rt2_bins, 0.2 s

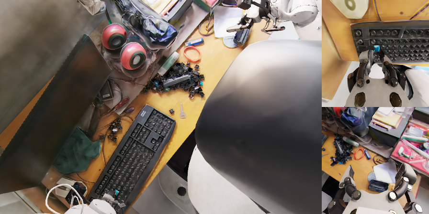R 256 -455 167, 77 29 -57, 36 -93 1, 120. L 262 335 44, 11 -2 -99, 5 -100 3, 15. Camera 202 71 1008, 8 -13 -99, -83 -55 0

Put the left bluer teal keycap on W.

0 128 128 128 128 128 128 0 128 115 143 125 128 132 203
